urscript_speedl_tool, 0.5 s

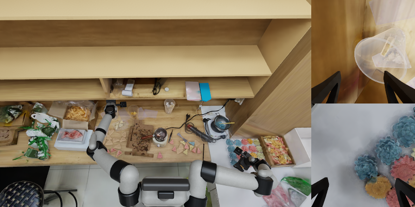R 594 1264 349, -24 94 23, 71 1 71, 89. L -324 1169 746, -17 85 50, 10 52 -85, 58. Camera 1346, 1 83 55, 100 -1 0

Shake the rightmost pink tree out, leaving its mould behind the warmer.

speedl(in_tool([0.000, 0.000, 0.000, 0.00, 0.00, 0.00]), a=5) # right
rq_move(2) # right
speedl(in_tool([-0.001, -0.010, -0.016, 0.11, -0.02, -0.01]), a=5) # left
rq_move(75) # left
